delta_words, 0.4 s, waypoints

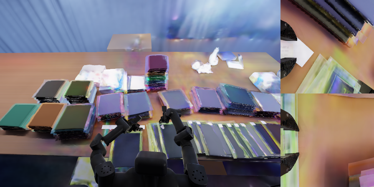R 220 1250 675, 1 98 21, 100 -1 2, 46. L -37 1248 629, 42 83 36, 64 1 -77, 36. Camera 1266, -2 74 67, 100 3 0

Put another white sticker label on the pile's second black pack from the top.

R left 2 down 1 near 1 tipaway 0 close 1 L left 2 down 3 near 2 tipnear 1 tipleft 1 close 17
